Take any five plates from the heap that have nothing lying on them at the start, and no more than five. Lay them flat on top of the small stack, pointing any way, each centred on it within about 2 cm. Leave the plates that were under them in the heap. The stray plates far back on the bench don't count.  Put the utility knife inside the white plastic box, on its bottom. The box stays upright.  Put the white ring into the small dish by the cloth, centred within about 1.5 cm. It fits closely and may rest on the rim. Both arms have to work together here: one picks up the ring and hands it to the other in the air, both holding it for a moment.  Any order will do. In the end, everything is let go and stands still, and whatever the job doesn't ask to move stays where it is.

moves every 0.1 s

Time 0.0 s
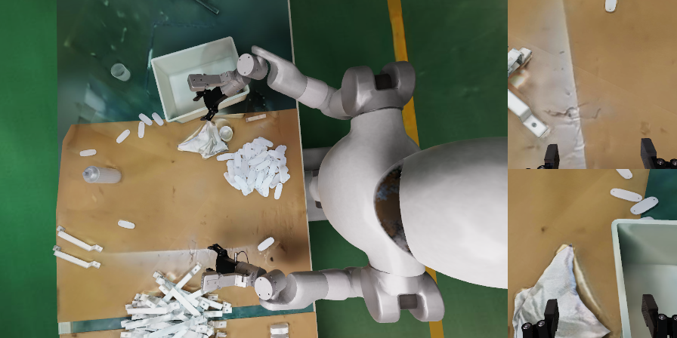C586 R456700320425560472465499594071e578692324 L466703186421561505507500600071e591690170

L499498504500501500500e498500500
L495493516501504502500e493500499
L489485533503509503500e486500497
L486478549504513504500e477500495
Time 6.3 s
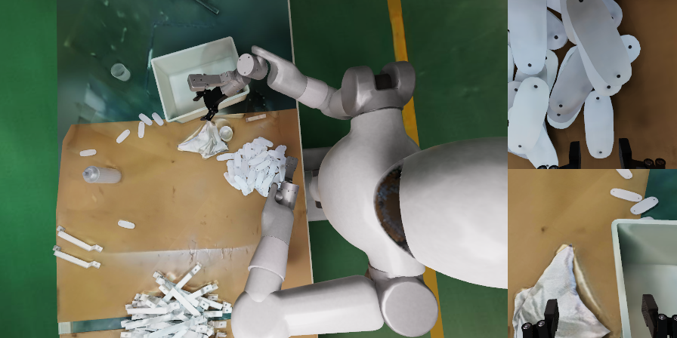C586 R456700320425560472465499594071e578692324 L533744243500600500597501476033e512628185

L502522499
L501514499e503519495
L502507499e503516491
L502503501
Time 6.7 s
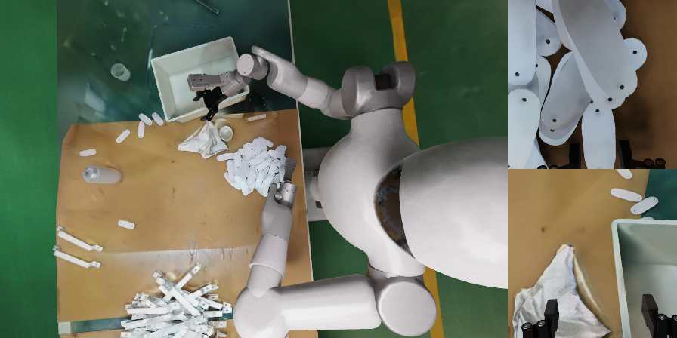C586 R456700320425560472465499594071e578692324 L533749243500600500597500475033e512634185

L501501501
L501501500500500500488
L501501500500500500488
L500501501500500500492
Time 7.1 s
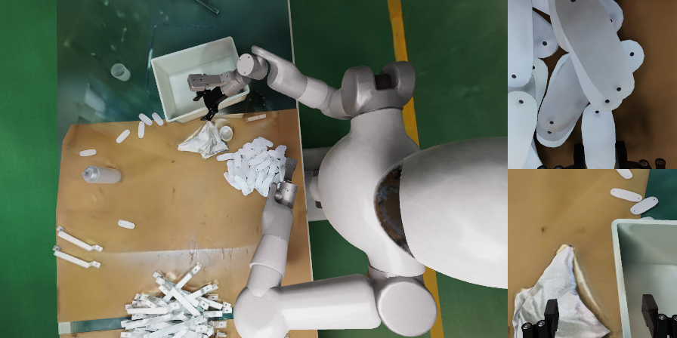C586 R456700320425560472465499594071e578692324 L534749243500600500597500475026e512634184

hold
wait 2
L497492493501499500506
L496483485
L494469478
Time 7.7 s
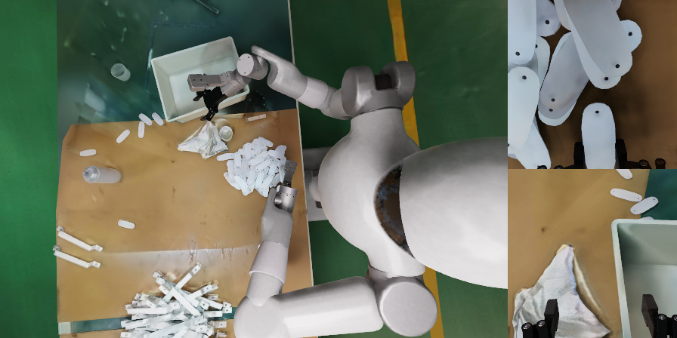C586 R456700320425560472465499594071e578692324 L533744239500600500597500476026e513630180

L493459476
L494473486
L496491496
hold
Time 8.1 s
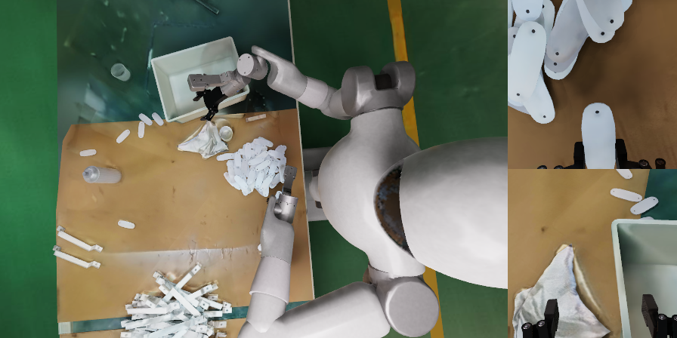C586 R456700320425560472465499594071e578692324 L531736234500600500597500476026e514621174

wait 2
L499499497e501499497
L493499489500495500500e504499486
L486499478500489500500e510500472
L481498467500485500500e517500460
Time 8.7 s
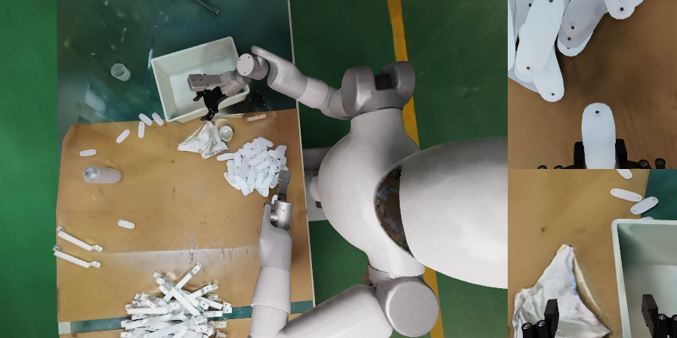C586 R456700320425560472465499594071e578692324 L527736228500600501599500486026e517621166

L481498457499482500500e524500452
L482499450499480500500e531501449
L486499447500479500500e538501448
L492499445500478500500e544501450
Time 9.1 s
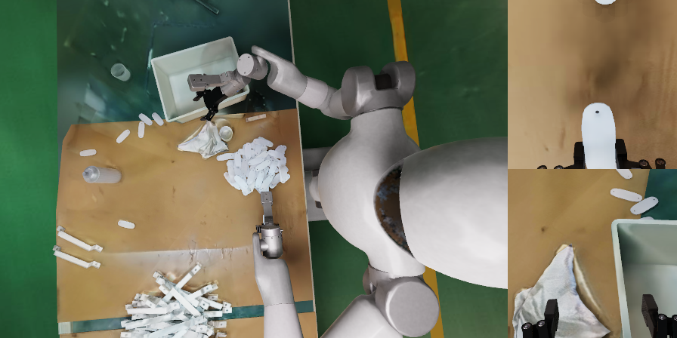C586 R456700320425560472465499594071e578692324 L520735207499600500599501515026e530621146

L497499447500478499500e546501456
L501499452500480499500e545501464
L504500459500484500500e541501472
L506500470501488500500e533501480
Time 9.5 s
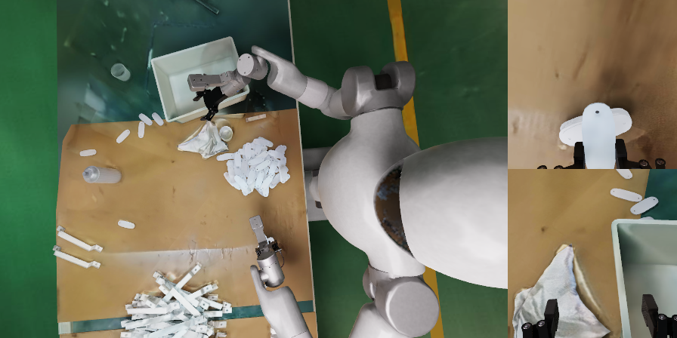C586 R456700320425560472465499594071e578692324 L520735188500600500592501540026e546622132

L505500482501492499500e520500489
L501499493500497500500e507500496
hold
hold
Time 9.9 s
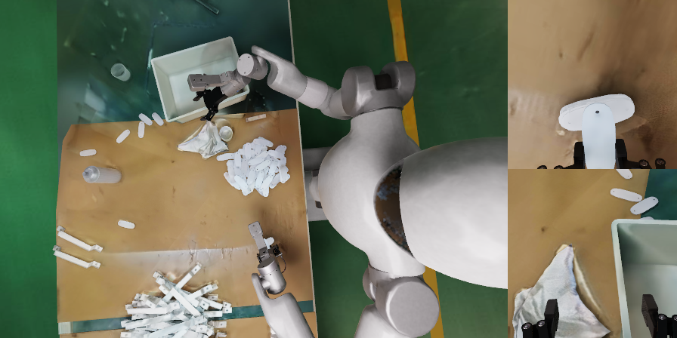C586 R456700320425560472465499594071e578692324 L520735185500600500590500544026e550622130

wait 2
L500512500
L500524500
L502526499
L503522499
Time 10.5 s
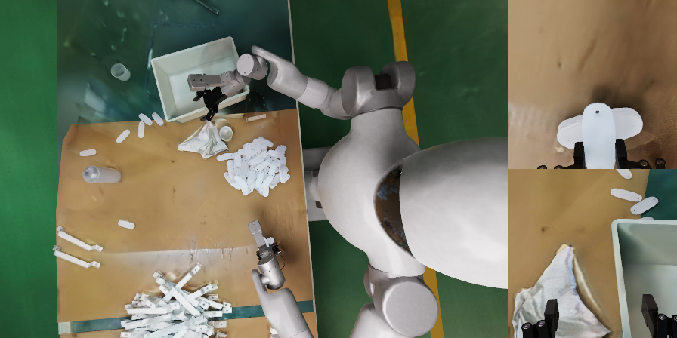C586 R456700320425560472465499594071e578692324 L520742185499600500590501544026e548625131

L502514499
L502507499
L500503500500500500514e504507498
L500501500500500500509e504507498
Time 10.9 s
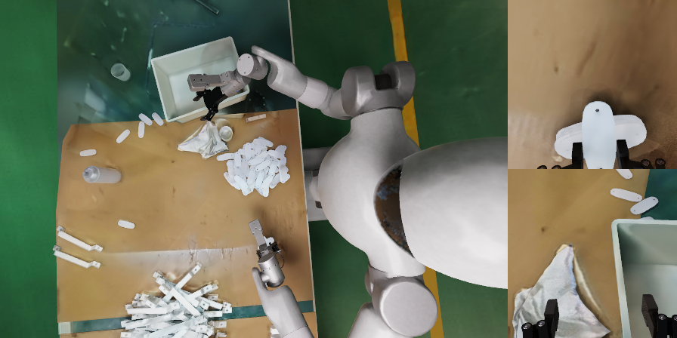C586 R456700320425560472465499594071e578692324 L520745185499600500590501543032e547627132

L501501500500499499505
L501500500
L501492500
L501483500
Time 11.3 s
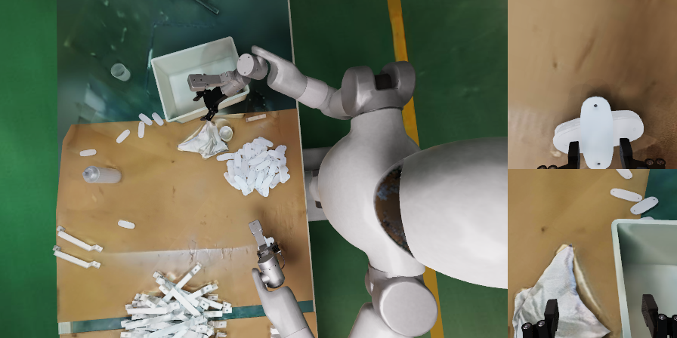C586 R456700320425560472465499594071e578692324 L521743185500600499590500544035e549627131

L499471501
L499464501
L497477501
L498493501
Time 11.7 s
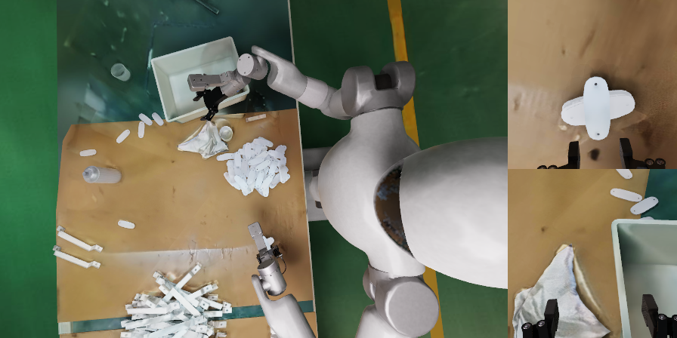C586 R456700320425560472465499594071e578692324 L520733185500600500590501544035e552622129

hold
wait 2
L499501503e497500501
L496502509500501500500e490501505
L492504517500503501500e480503510
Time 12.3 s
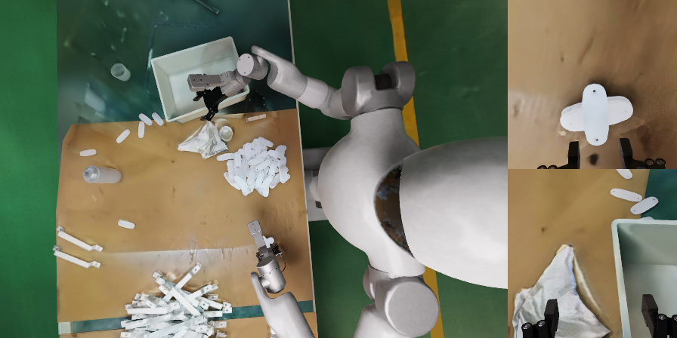C586 R456700320425560472465499594071e578692324 L519733188500600500590500543035e549623131

L490506526500504501500e471505516
L489508535499504502500e464508523
L490509544499505502500e459512531
L494510553500506501500e457514538
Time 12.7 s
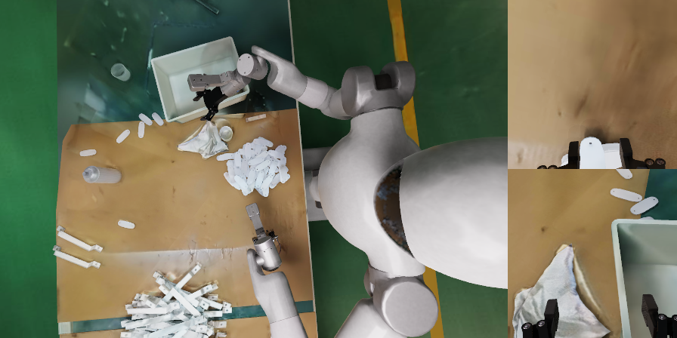C586 R456700320425560472465499594071e578692324 L516736203497600499592503538035e535626141

L499510561500507501500e458517544
L506508566501507501500e461520550
L514506570501507500500e466521554
L520504570500507499500e472522558
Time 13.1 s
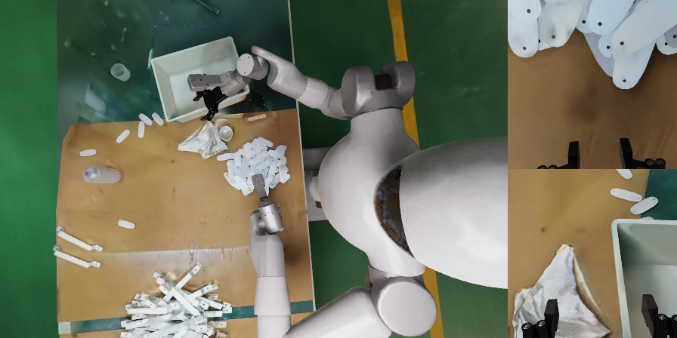C586 R456700320425560472465499594071e578692324 L519739230497600499595504530035e520634162

L527501569501507499500e478522559
L531498565501507499500e485520556
L534496558501507498500e491518553
L534494550501506498500e496515547
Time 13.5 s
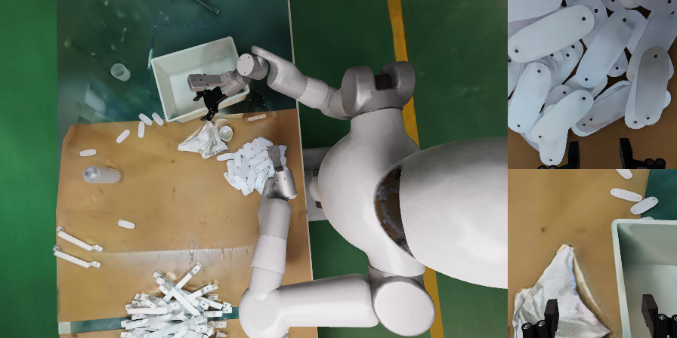C586 R456700320425560472465499594071e578692324 L532737254499600500598501521035e514641183

L530493540500505499500e499512540
L523494530501504499500e501508530
L514496519e501505517
L504498508e501502507
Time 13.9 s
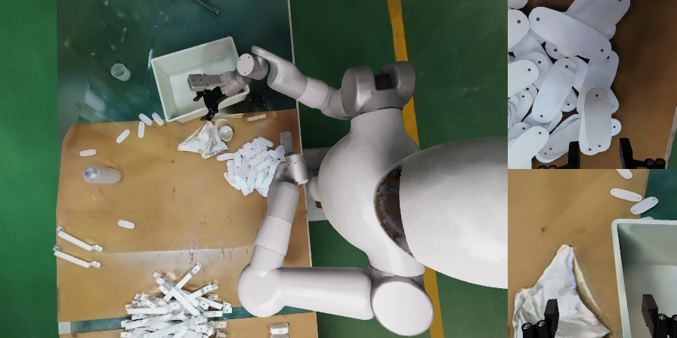C586 R456700320425560472465499594071e578692324 L540735264500600500599500516035e514644194

L501500503
hold
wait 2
L500512501
L499523501
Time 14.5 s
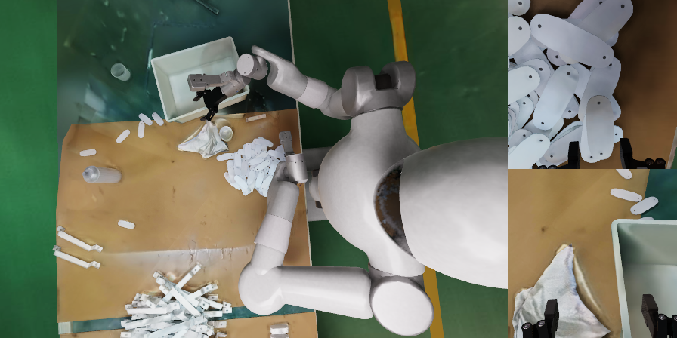C586 R456700320425560472465499594071e578692324 L539738265499600501599501517035e515646194

L502524499
L502520499
L502512499
L502506499e500499504
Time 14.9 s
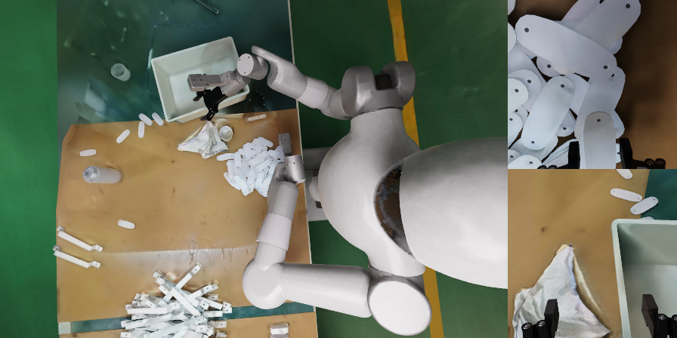C586 R456700320425560472465499594071e578692324 L540745265500600501599500517035e517651195

L501503500e498496504
L498502500
L499501499499500500486
L499501499499500500486
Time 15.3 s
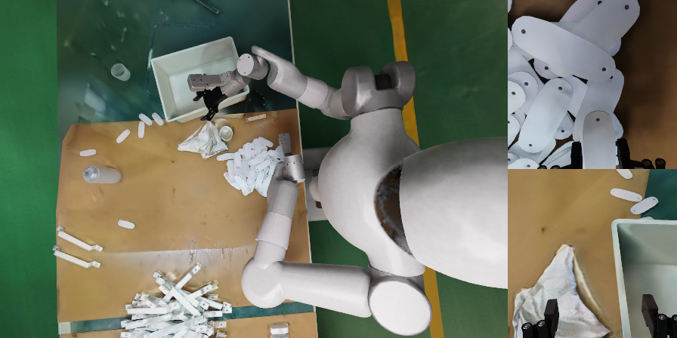C586 R456700320425560472465499594071e578692324 L540746265500600500599500517028e516650196

L499500499500500500491
hold
L499500499500500500495
L500500500500500500495
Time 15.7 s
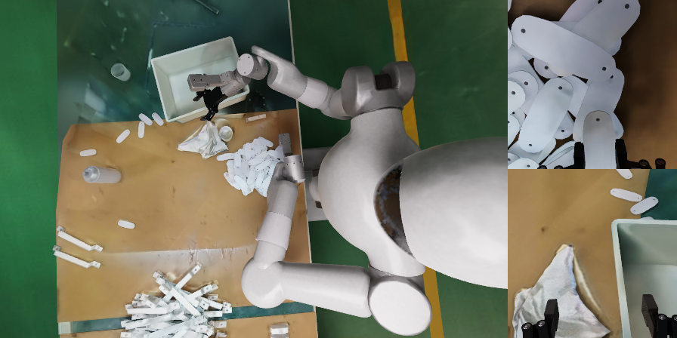C586 R456700320425560472465499594071e578692324 L540746265500600500599500517026e516650195

L499491497500500500506
L498481495
L495471488
L493466480
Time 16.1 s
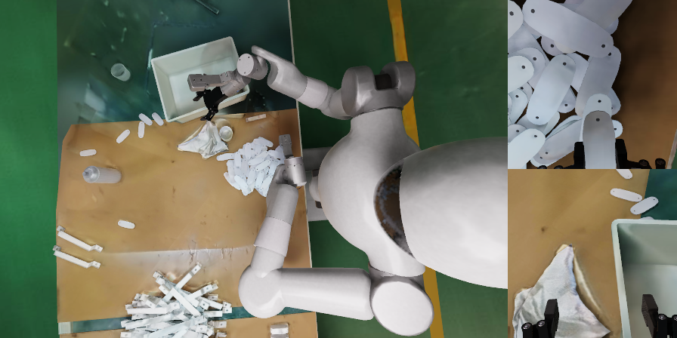C586 R456700320425560472465499594071e578692324 L540737261501600500599499517026e514645192

L493479486
L496494496
hold
hold
L497500497e500498497
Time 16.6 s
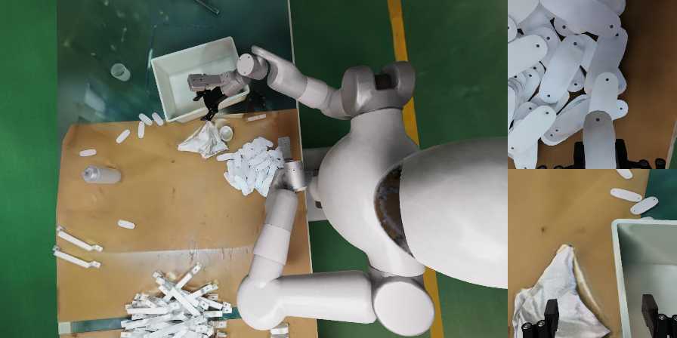C586 R456700320425560472465499594071e578692324 L538734259500600500599500517026e514641188

L490503488500498501500e500496488
L480506474499496502500e501492476
L472508461499495502500e504488464
L467507451499494501500e507484454
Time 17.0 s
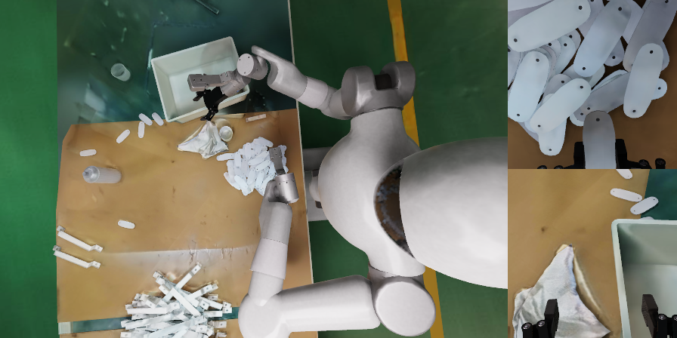C586 R456700320425560472465499594071e578692324 L529736248498600500598502522026e515637177

L466506441499493501500e513481448
L469503434499492502500e519479444
L475501430499492501500e526479443
L482498430500492500500e532479445
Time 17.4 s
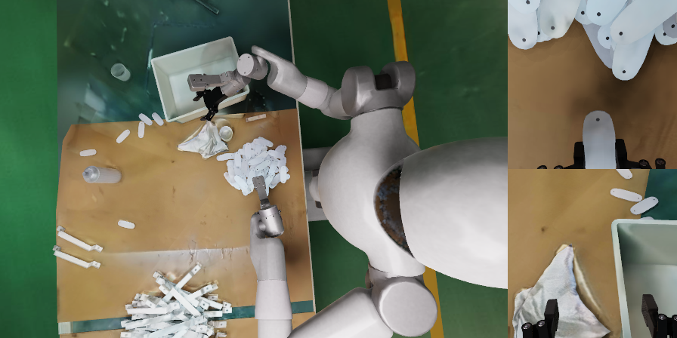C586 R456700320425560472465499594071e578692324 L517738221496600500595504531026e523630155

L490496432500492499500e537480449
L498494437500492499500e540483455
L504493444500493499500e541486462
L508494454500494498500e539489469
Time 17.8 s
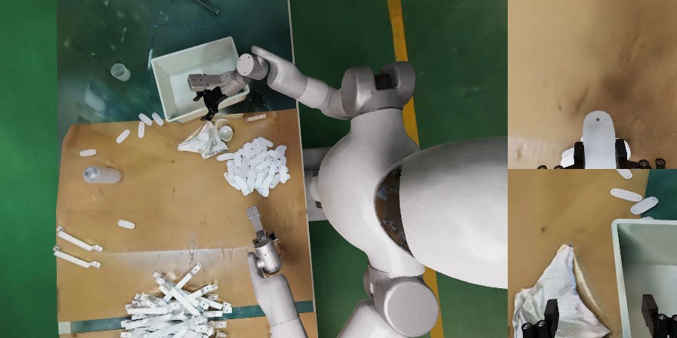C586 R456700320425560472465499594071e578692324 L517736196498600499592502540026e539623137

L509495464500495498500e533493477
L509496475501496498500e526495484
L506497486e516497490
L502499495e507499496
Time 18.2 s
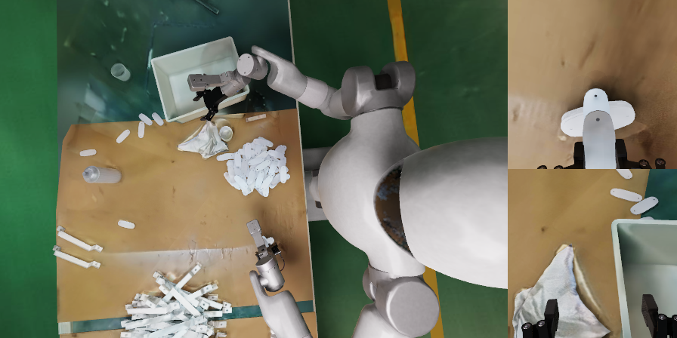C586 R456700320425560472465499594071e578692324 L519734187500600500590500544026e548621131

hold
hold
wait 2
L501512500
L501523500
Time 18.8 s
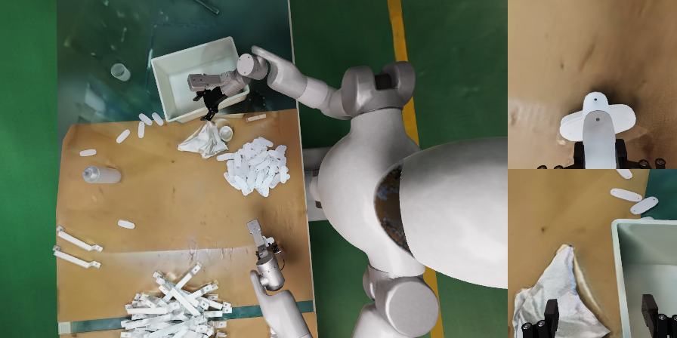C586 R456700320425560472465499594071e578692324 L519737187500600501590500544026e548622131

L501525499
L501522499
L500513499
L500506498
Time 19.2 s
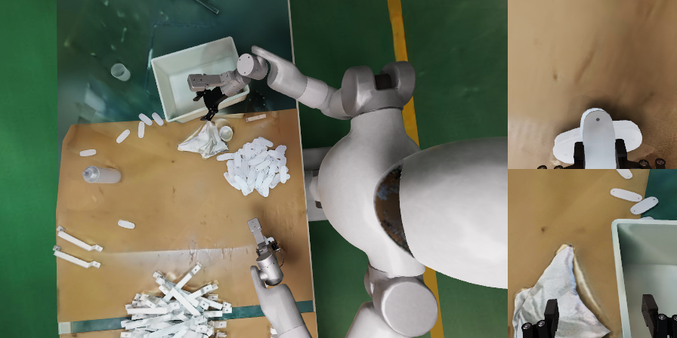C586 R456700320425560472465499594071e578692324 L520744187500600500590500544026e545626133

L499502499500500500514e504507498
L500501499500500500506e505507498
hold
L500500500
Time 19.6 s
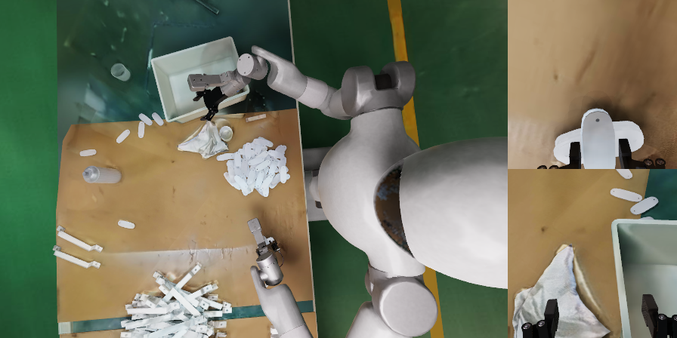C586 R456700320425560472465499594071e578692324 L520745187500600500590500544033e546627132

L499491500
L499482500
L498471500
L498464500
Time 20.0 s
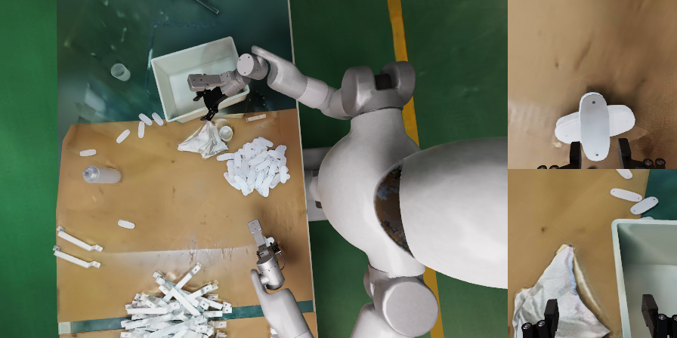C586 R456700320425560472465499594071e578692324 L520736187501600500590499544033e549624131

L497476501
L496492501
hold
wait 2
L497500501499501500500e496500502
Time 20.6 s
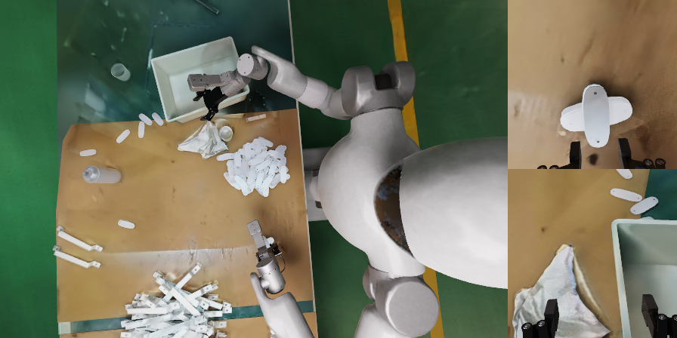C586 R456700320425560472465499594071e578692324 L519732187500600500590500544033e550622130

L492502506499504500500e488501506
L485504513499507500500e477501513
L478505521499511500500e467501521
L473506530499514501500e460502529
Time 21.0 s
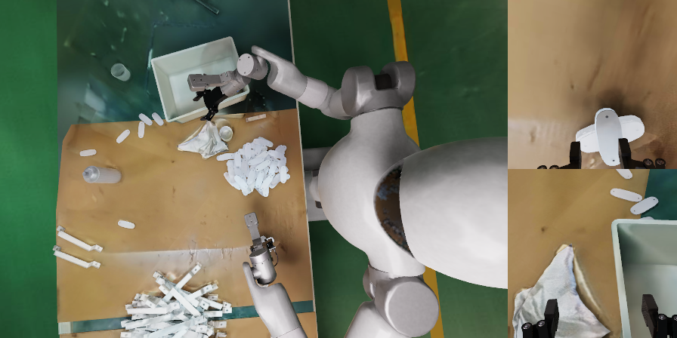C586 R456700320425560472465499594071e578692324 L513734194500600499595500532033e540622137

L471506540499516501500e456504537
L472506549499517500500e455506545
L474505559499518500500e457507552
L479504566500519500500e461508557
